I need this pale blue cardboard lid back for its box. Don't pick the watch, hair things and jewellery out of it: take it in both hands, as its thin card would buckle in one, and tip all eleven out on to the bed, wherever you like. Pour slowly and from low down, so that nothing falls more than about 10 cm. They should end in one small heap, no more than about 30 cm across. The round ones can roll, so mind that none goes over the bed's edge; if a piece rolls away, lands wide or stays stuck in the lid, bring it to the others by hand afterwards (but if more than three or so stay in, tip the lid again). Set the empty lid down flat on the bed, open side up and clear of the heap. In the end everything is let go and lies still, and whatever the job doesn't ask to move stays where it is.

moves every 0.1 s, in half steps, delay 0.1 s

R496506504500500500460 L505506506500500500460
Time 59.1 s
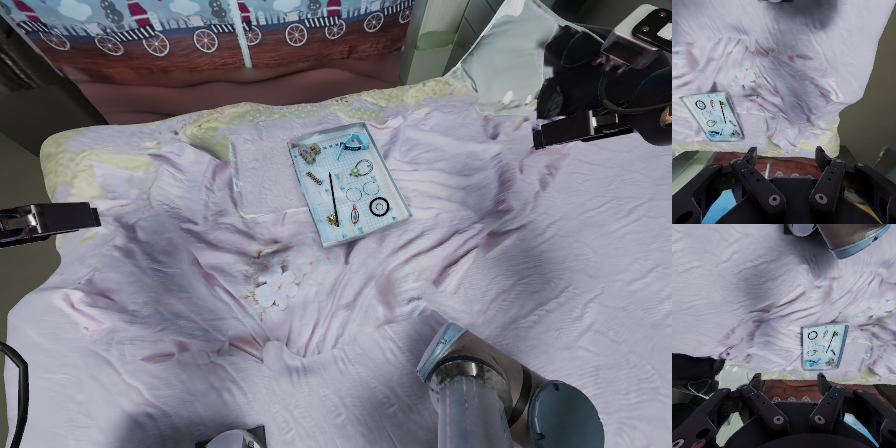C565 R579582321490587548402500480088 L415583288492587548402503479087

R495512507500500500460 L511512509500500500460
R486530517500498502460 L524530522502498500460
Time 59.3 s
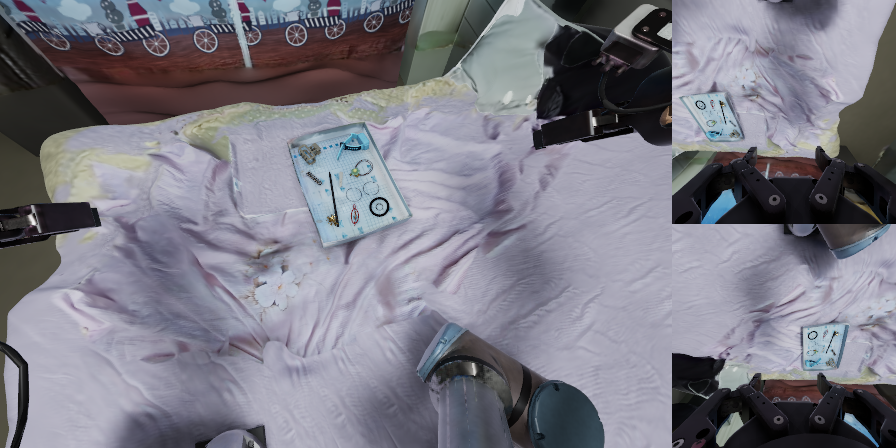C565 R578582321490587548402500480088 L415583288492587548402503479087

R478548526 L535546535
R468570539502496504460 L553568549504496500460
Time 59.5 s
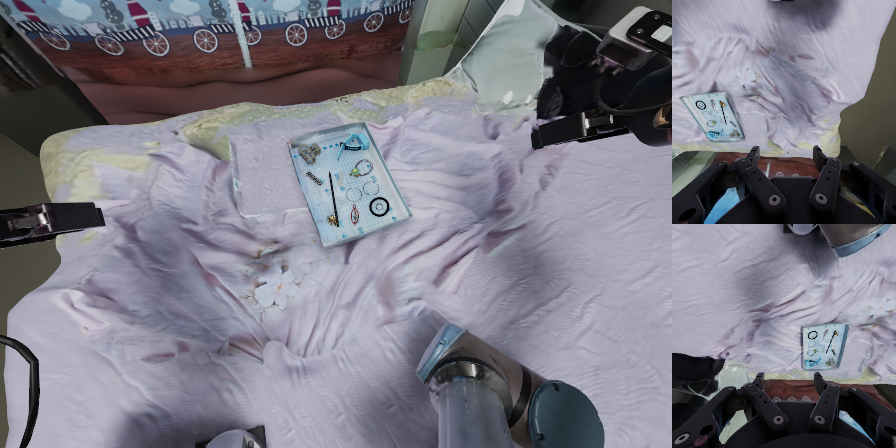C565 R578584322490587548402500479063 L416585289492587548402503479066

R460586548502496504465 L566584562504496500462
R450606561505496506480 L582604577504496500476
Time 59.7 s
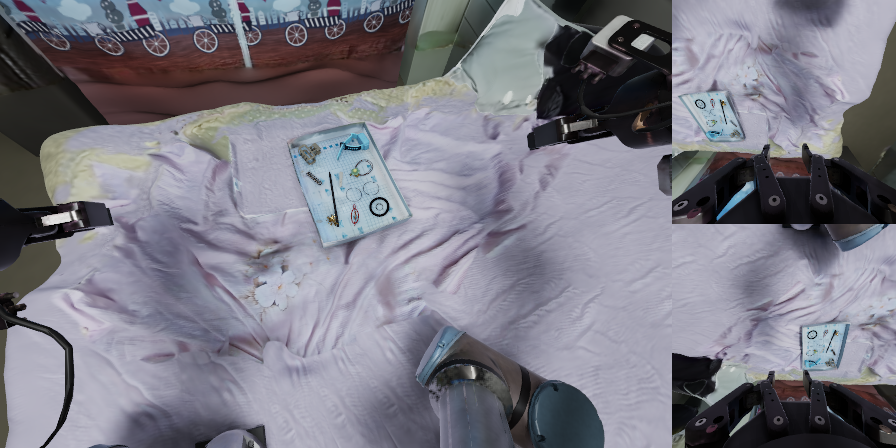C565 R576588325489587548402499479047 L419589292492587549403503478047

R442620568505496506480 L592618586506494499480
R435636576505494506484 L606632597506494499483
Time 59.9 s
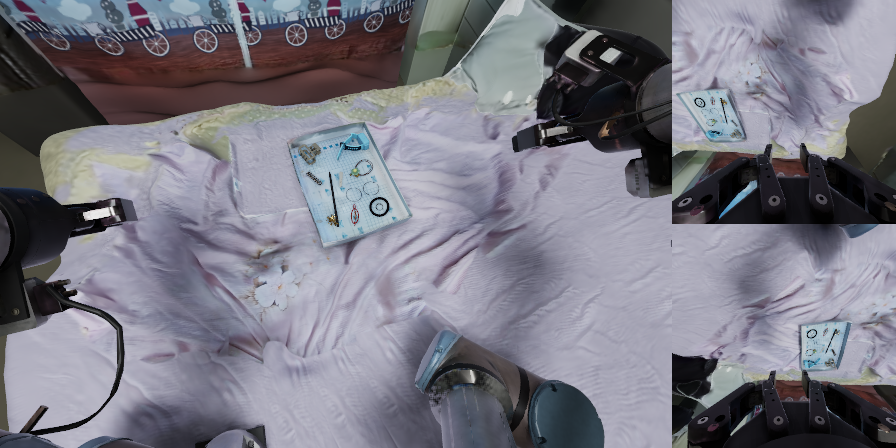C565 R573595329487586549403498478034 L424595297491587549403503477036

R429646581505494508494 L614642602508494499492
R426656585505494508500 L621652609508494499500
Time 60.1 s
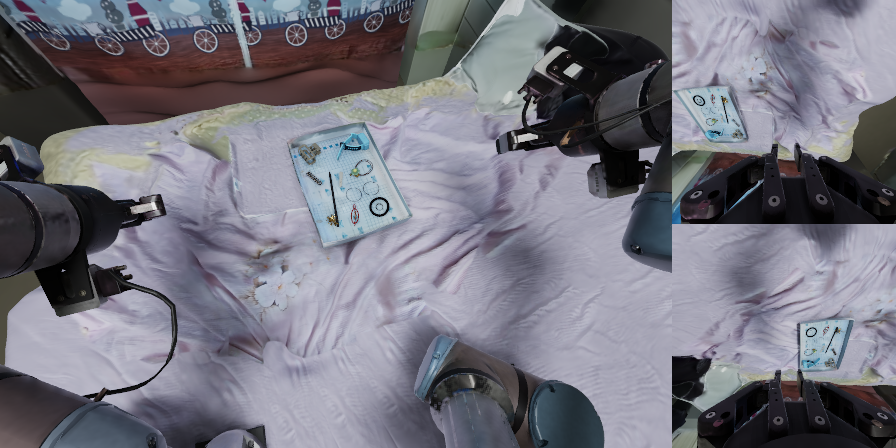C565 R569603334486586550403497477028 L431603303491586550403504476028

R422662590505494508500 L627658613508494499500
R420666590505494508500 L629662616508492499500
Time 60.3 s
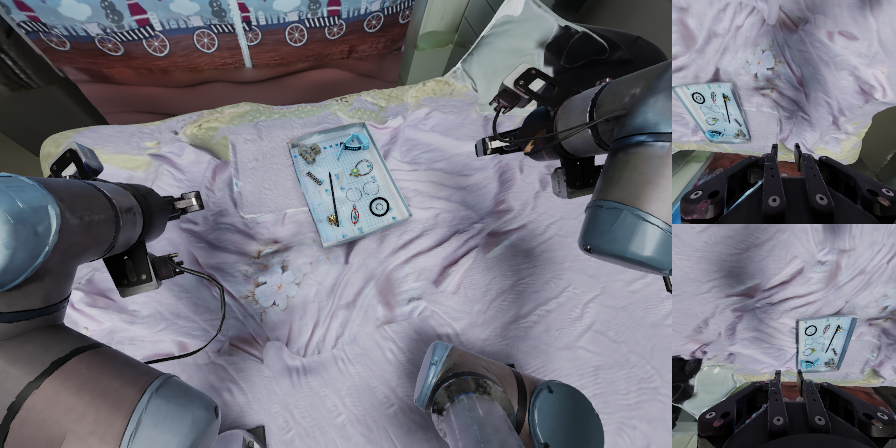C565 R565612339484585550403496475028 L438613310490585552403504475028

R418670592505494508500 L631666616508492499500
R418668590505494508500 L629664616508492499500
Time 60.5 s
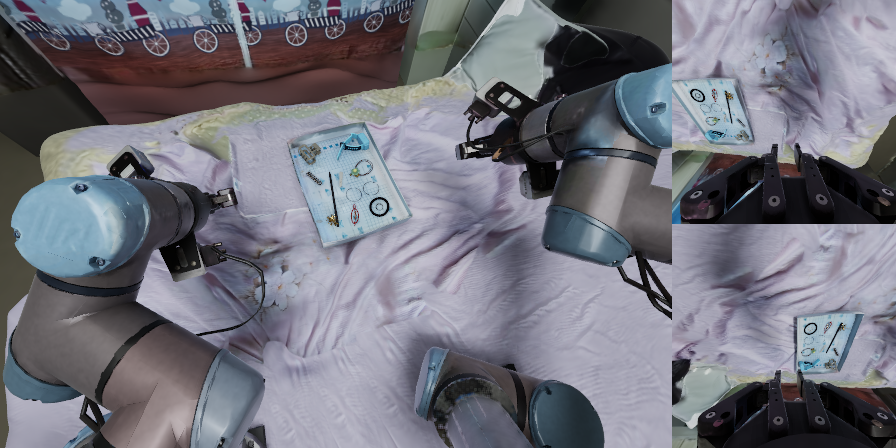C565 R560622345482584551404495474028 L446622317489584553404505473028

R418666590505492508500 L627662615508492499500
R422660586505494508500 L623656609508494499500
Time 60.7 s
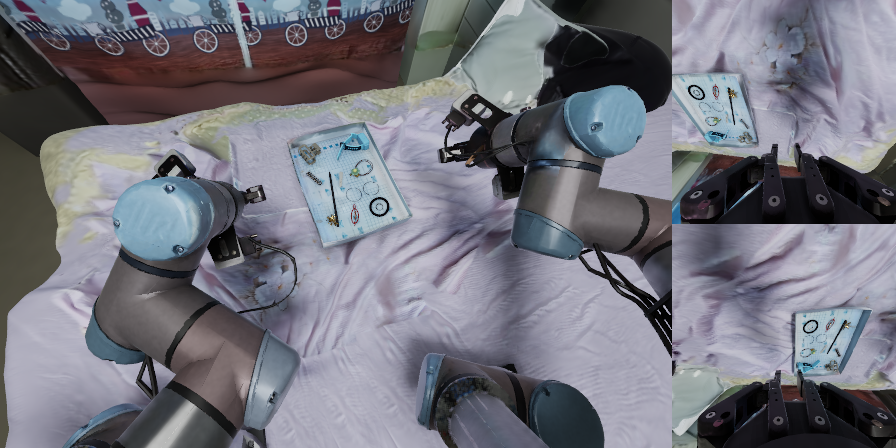C565 R555632351480583552404494473028 L454632325489583554404505472028

R425654581505494508500 L618652605508494499500
R431642575503494508500 L610640598506494501500
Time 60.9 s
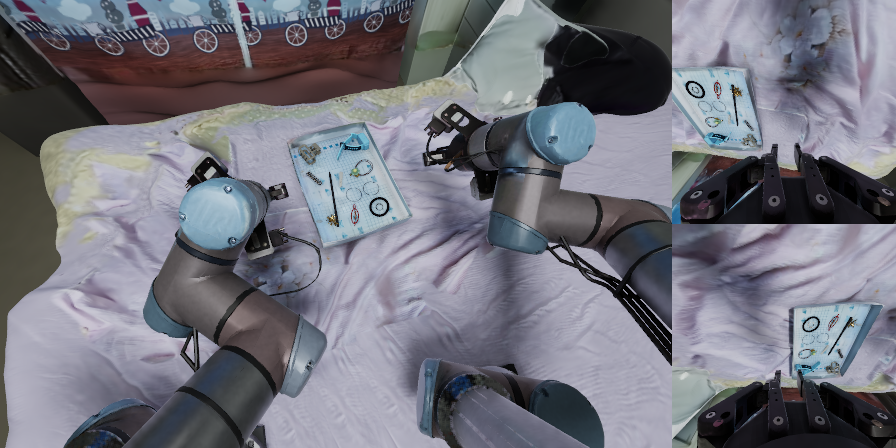C565 R551641356478582552404492471028 L461642331488583555405506470028

R436632570503494506500 L601630593506494499500
R446616561503494506500 L588612580506494499500
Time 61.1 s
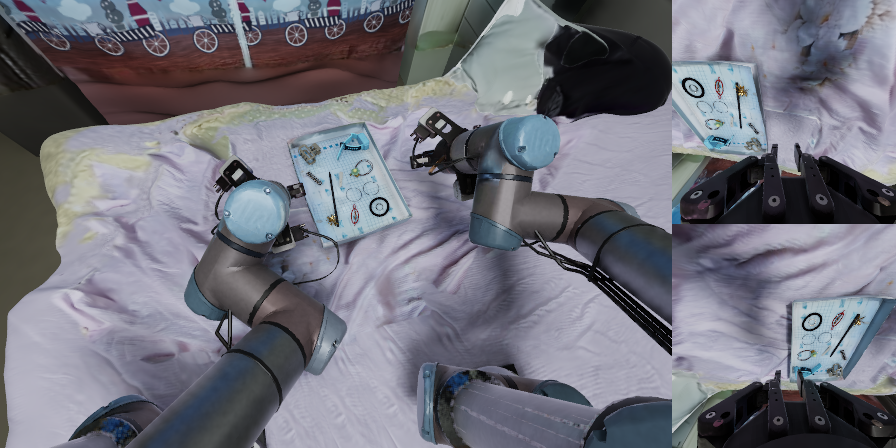C565 R547650360476582552405491470028 L468650337487582556405506469028

R451600555502496504500 L577598571504496500500
R462578544 L559576555
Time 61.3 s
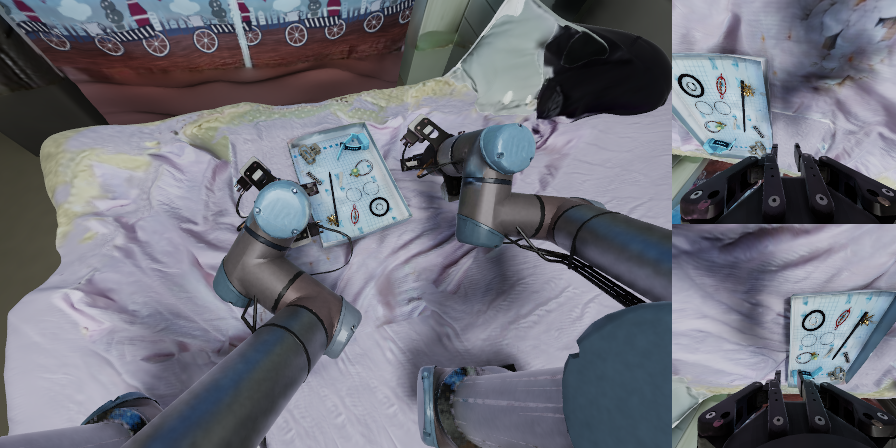C565 R544657364475581553405490469028 L473657342487581556405506468028

R471558533502498504500 L546556542
R482538522 L531536527
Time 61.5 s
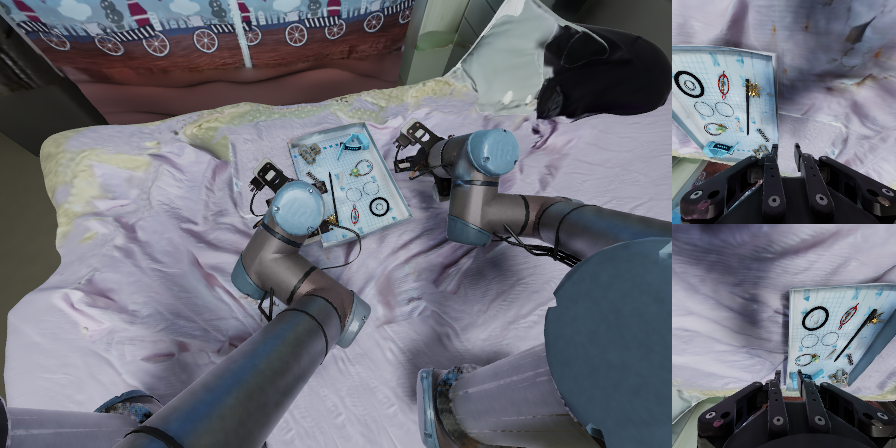C565 R541661367474581553406490469028 L476661345486581557405506468028

R489522513 L520520516
R493512507 L511510509
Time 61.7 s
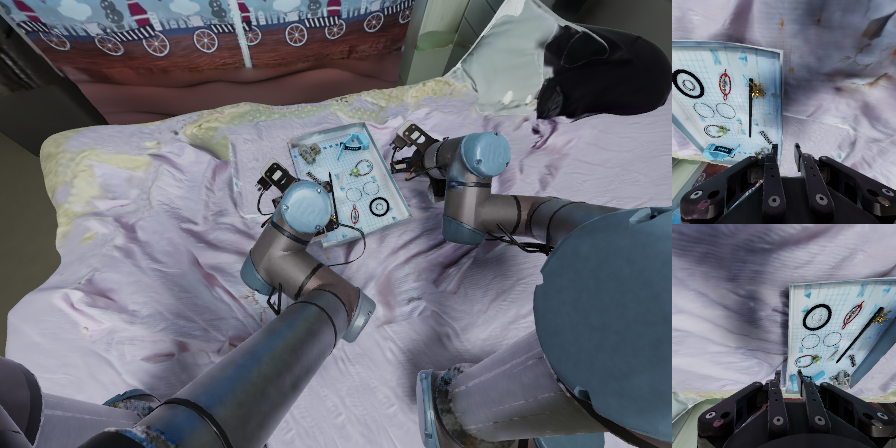C565 R541663368473580553406489469028 L478663346486581557405506468028

R494506505 L507504505
R496502502 L502502504
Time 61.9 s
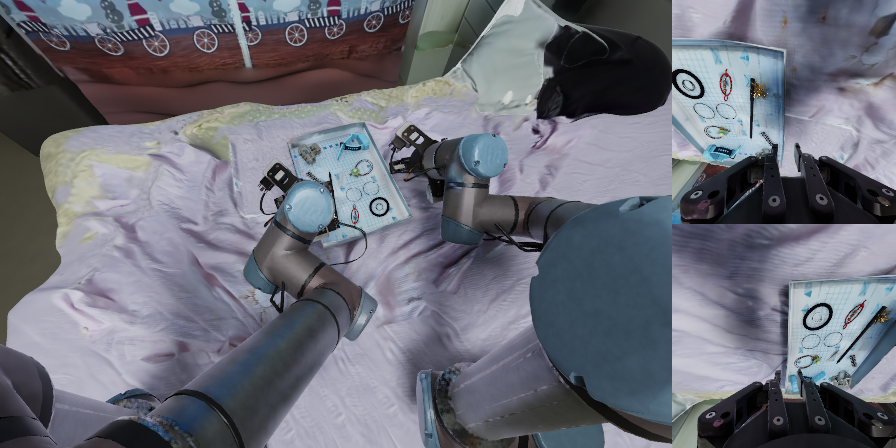C565 R540664368473580553406489468028 L478664347486581557405506468028

hold
hold
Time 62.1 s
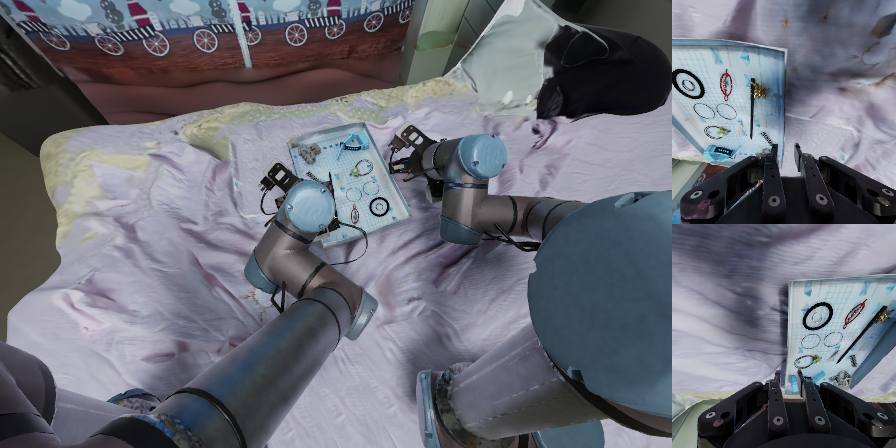C565 R540664368473580553406489468028 L478664347486581557406506468028

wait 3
R504500496 L499502506502498500500
R505502493498500502500 L495504513
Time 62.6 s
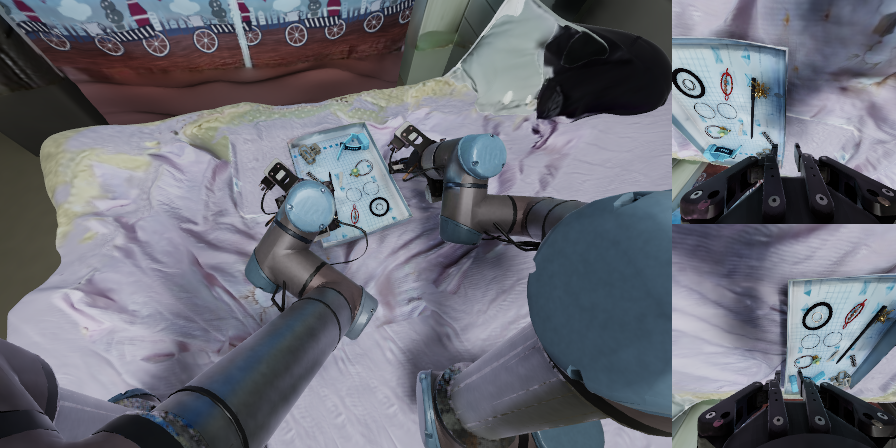C565 R540664368473580553406489468028 L478664347486581557406507468028

R509510487497498506500 L490510527504498498500
R512518479495498511500 L486516540504498496500
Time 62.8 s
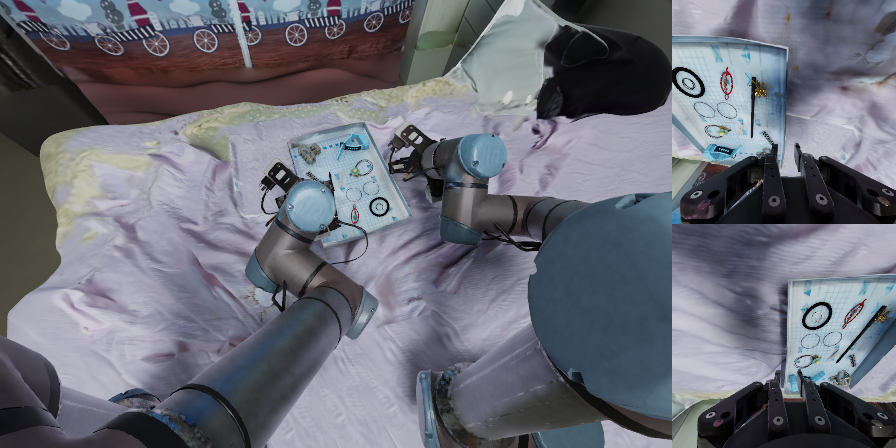C565 R540664368472580553406488468028 L478664348486581557406507467028

R514524475495498515500 L482524548503498494500
R515528472496498516500 L481528554503498492500
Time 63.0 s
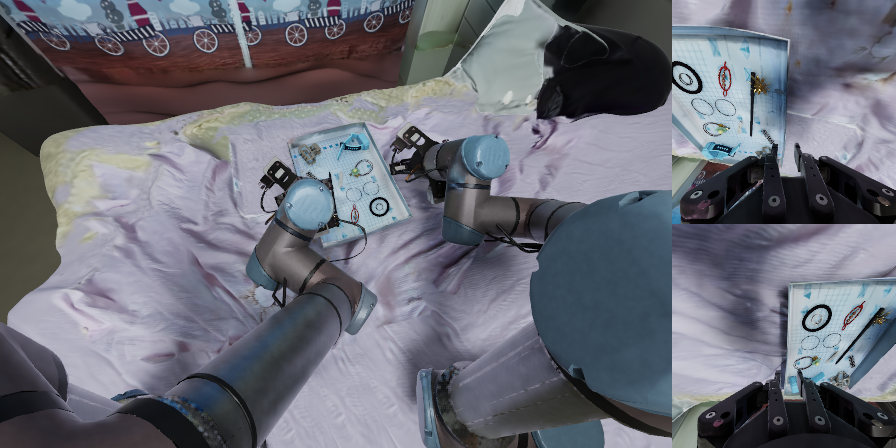C565 R541665367470580552406486468028 L477665350487580558406508467028

R516532474496500516500 L483532550501498494500
R514536477495500515500 L484534544501498494500
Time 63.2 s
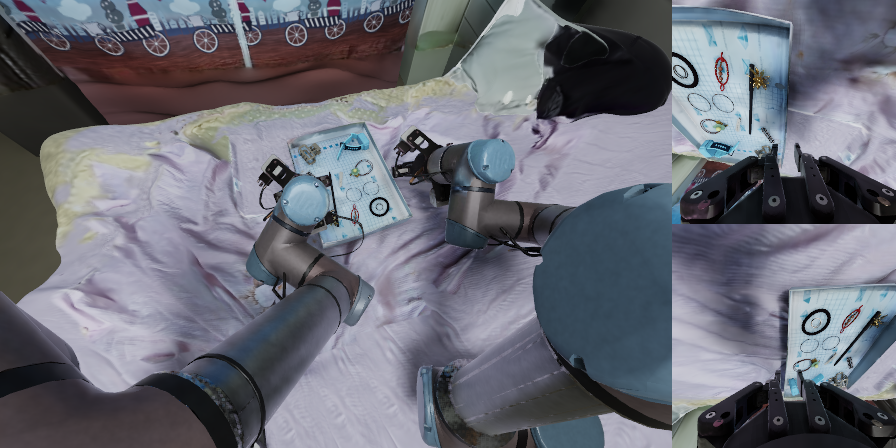C565 R542667365467579551407482467028 L476667354488580559406510467028

R508540481497500510500 L489540529
R503544486499500506500 L494544519
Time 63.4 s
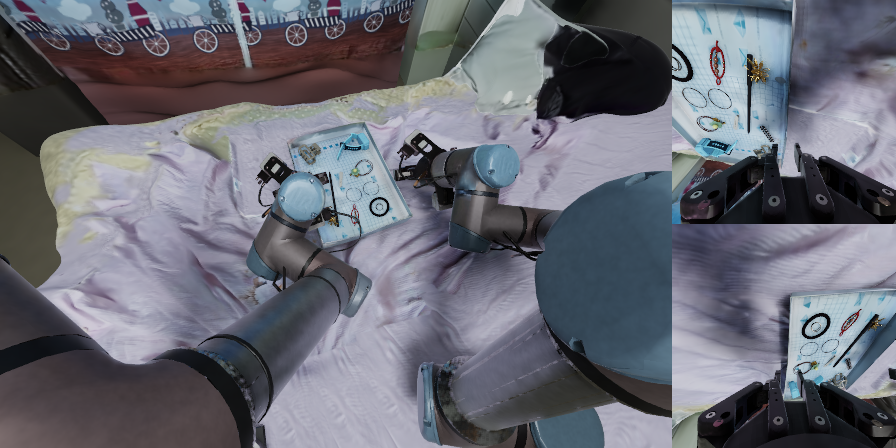C565 R542669364465579550408479468028 L475669356488580559407511466028

R497550488 L499550510
R493556491 L503554506
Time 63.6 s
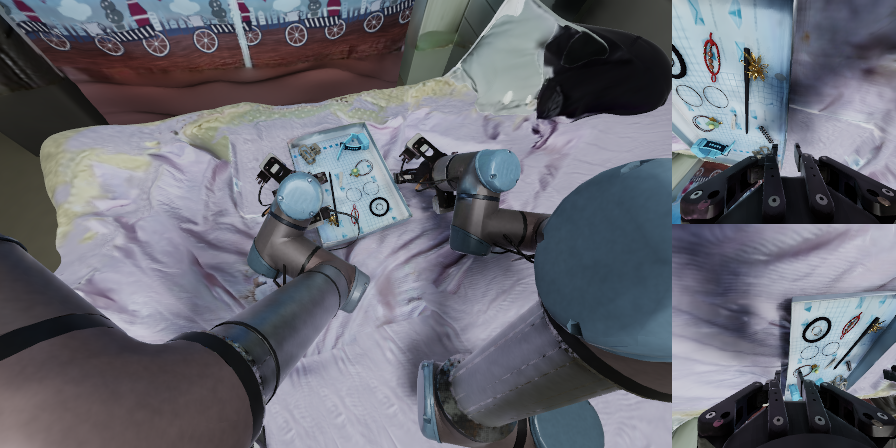C565 R542671363464579550408478468028 L475672357489580559407512466028

R491558491 L506556501
R489560491 L506558501
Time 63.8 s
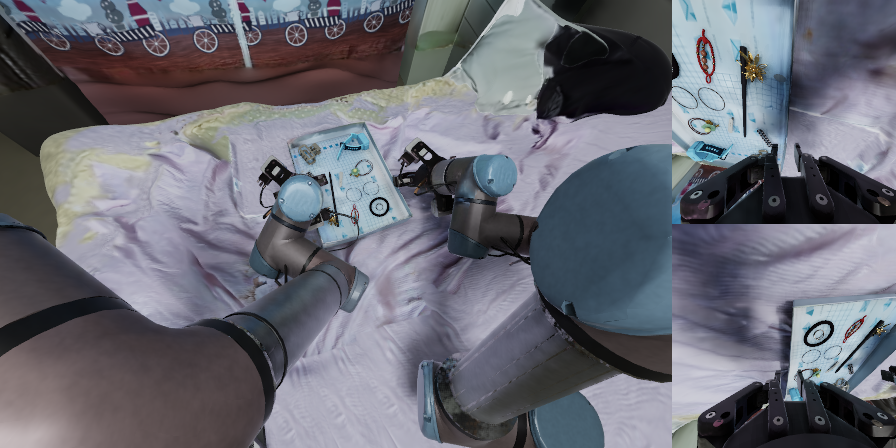C565 R542674363464578550408478468028 L475675358489580559407512466028

R489552493 L506550499
R491544493 L506542497
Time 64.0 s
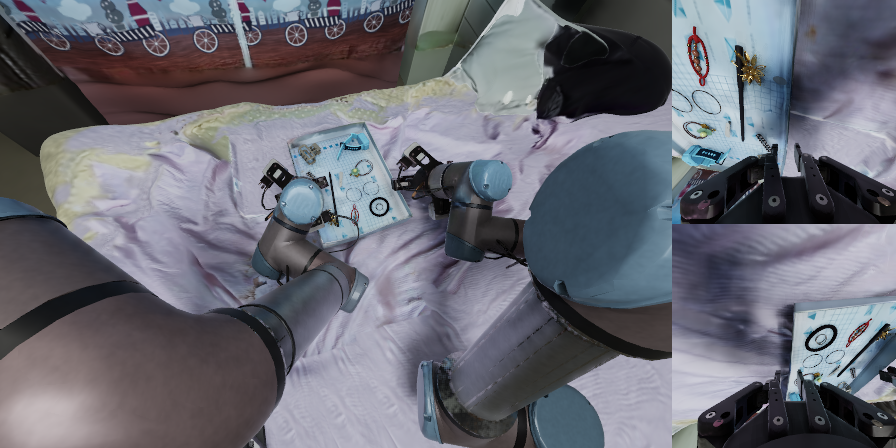C565 R541678362464578551408478468028 L476678358489580559407512466028

R493532495498500500472 L504530498500500500472
R496520496498500500472 L502518498500500500472
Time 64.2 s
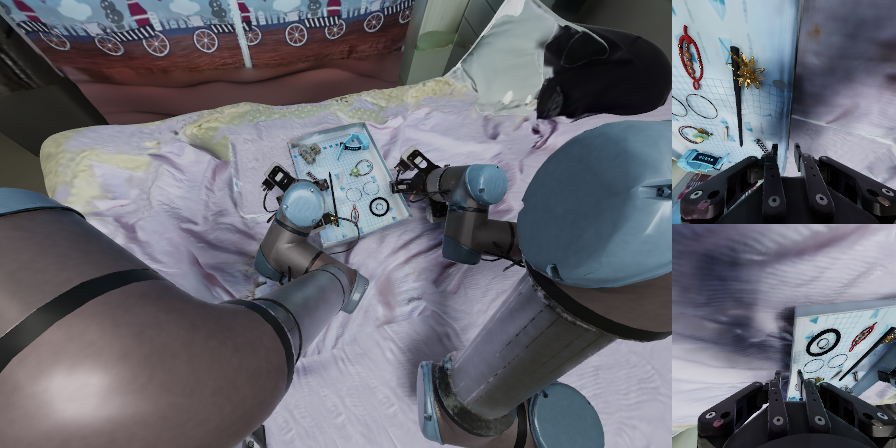C565 R541680362464578550408478468028 L476680358489580559407512466028

R498512496498500500472 L502510498500500500472
R498508498 L500506498
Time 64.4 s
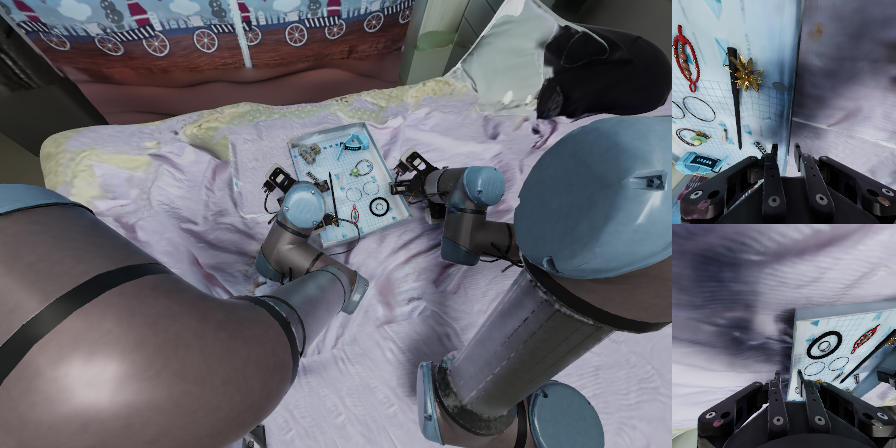C565 R541681362464579550408478468020 L476681358489580559407512466021

R500506498500500500480 L500504498498500500478
R500504498 L500504498498500500493
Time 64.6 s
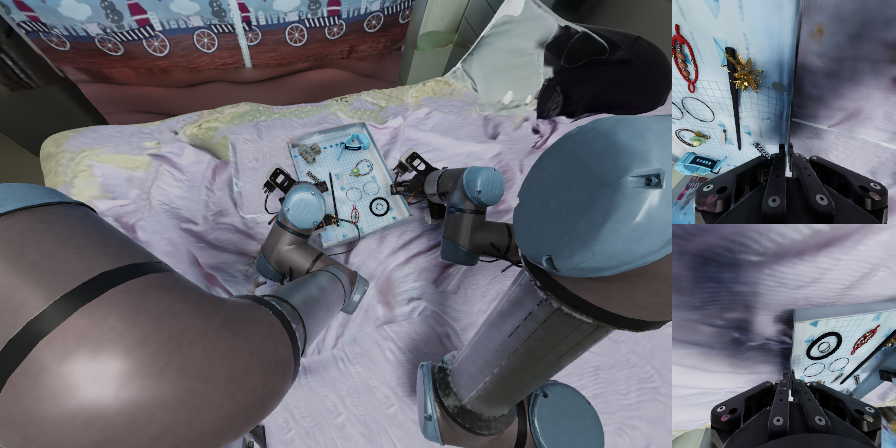C565 R541681362464579550408478468004 L476681358488580559407512466004

R500504498 L502502498
R500504498 L502502498
